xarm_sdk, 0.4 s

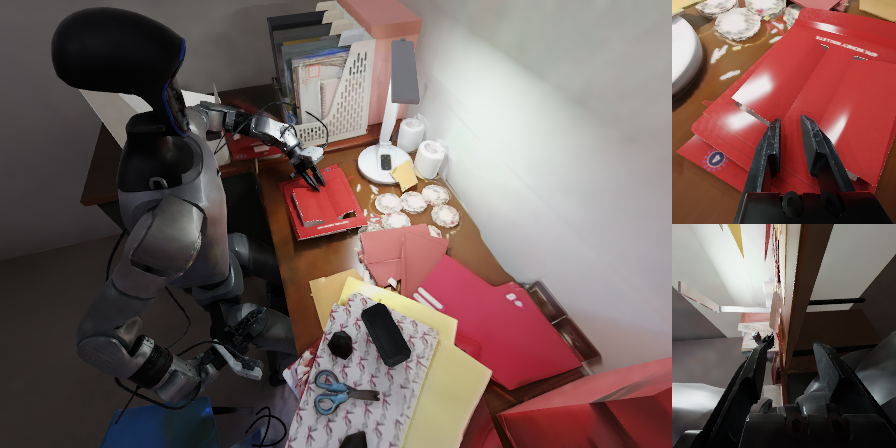R 62 -164 7, 86 50 -8, -10 0 -100, 47. L 287 165 25, 41 -63 -66, -83 -55 1, 19. Camera 150 -427 647, 18 57 -80, 95 -30 0
right.set_servo_cartesian([62.0, -164.0, 7.4, -94.8, 2.9, -59.8])
right.set_gripper_position(484)
left.set_servo_cartesian([286.8, 164.6, 25.5, 178.8, -48.9, -55.4])
left.set_gripper_position(192)

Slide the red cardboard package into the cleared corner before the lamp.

right.set_servo_cartesian([62.2, -164.1, 7.4, -94.8, 2.9, -59.8])
right.set_gripper_position(471)
left.set_servo_cartesian([298.6, 181.9, 43.0, 179.4, -47.7, -53.5])
left.set_gripper_position(184)
